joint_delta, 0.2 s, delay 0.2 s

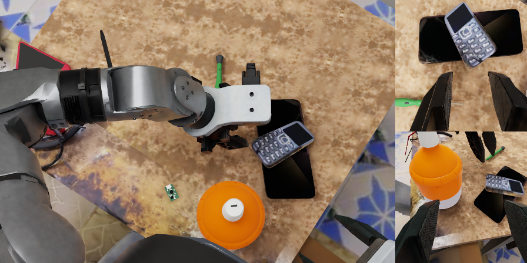R joints -4 -37 -3 -25 14 25 75, 203 -80 143, 15 89 -43, 98 -18 -2, 60. L joints -45 59 -45 -16 -55 53 -13, 282 80 76, 32 -49 -81, -82 -57 2, 33. Camera 83 22 754, 23 16 -96, 58 -81 0

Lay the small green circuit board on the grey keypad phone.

R500500500500500500500499 L570609443614711057130499
